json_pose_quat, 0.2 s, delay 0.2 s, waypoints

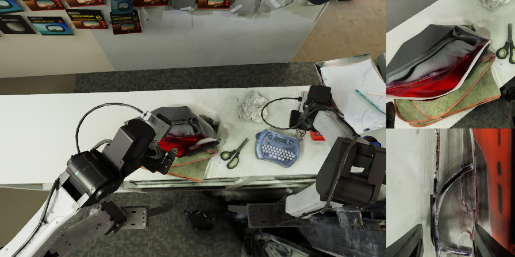R 335 -406 27, 22 -21 -95, -23 -96 16, 44. L 207 102 282, 49 -34 -80, -57 -82 -1, 98. Camera 45 4 890, 31 1 -95, -2 -100 -1
{"right": {"position": [0.335, -0.406, 0.027], "rotation": [0.095, 0.982, -0.104, 0.123], "gripper": 0.044}, "left": {"position": [0.207, 0.102, 0.282], "rotation": [0.092, 0.905, -0.286, 0.300], "gripper": 0.098}}

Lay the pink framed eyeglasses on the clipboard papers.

{"right": {"position": [0.343, -0.412, 0.020], "rotation": [0.097, 0.980, -0.105, 0.140], "gripper": 0.045}, "left": {"rotation": [0.094, 0.904, -0.291, 0.299]}}
